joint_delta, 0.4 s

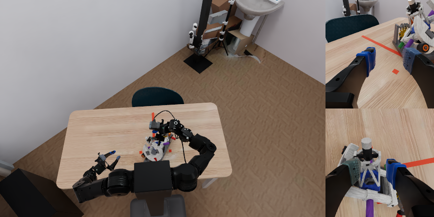R joints 63 42 -66 94 70 30 -49, 297 -7 241, 9 64 -77, 97 -21 -7, 36. L joints -2 -61 50 59 -24 -30 -78, 214 229 175, 65 -76 0, -76 -65 1, 39. Camera -162 -38 1334, 50 -3 -86, -8 -100 -1

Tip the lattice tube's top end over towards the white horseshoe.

R503469490492507487488501 L500500500500500500500501
